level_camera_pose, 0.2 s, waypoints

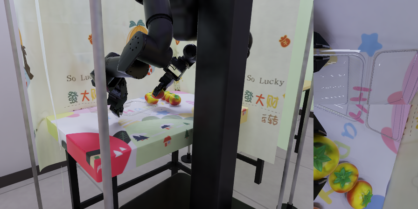R 6 315 1317, -51 81 28, 47 0 88, 69. L -186 356 1071, -4 86 51, 56 -40 73, 12. Camera 404, 0 28 96, 100 0 0
R502579579449581528547500588069 L454589518496586551556460573012

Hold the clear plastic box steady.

R497578576445580524542502591063 L454589518496586551556460573005
